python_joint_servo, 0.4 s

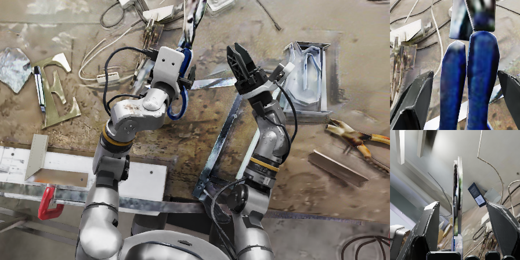R joints -58 6 -33 32 31 36 39, 452 -3 183, 68 68 29, 60 -28 -75, 47. L joints -54 26 -3 -5 -71 75 52, 417 109 120, 85 -8 -52, -9 -100 0, 61. Camera 152 4 802, 18 5 -98, 25 -97 0
right.servo_j([-1.007, 0.105, -0.583, 0.567, 0.541, 0.635, 0.681])
right.gripper.move(0.047)
left.servo_j([-0.942, 0.446, -0.047, -0.084, -1.240, 1.314, 0.900])
left.gripper.move(0.061)

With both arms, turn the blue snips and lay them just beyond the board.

right.servo_j([-0.997, -0.135, -0.560, 0.508, 0.532, 0.870, 0.692])
right.gripper.move(0.048)
left.servo_j([-1.057, 0.332, 0.043, 0.155, -1.270, 1.321, 1.180])
left.gripper.move(0.050)
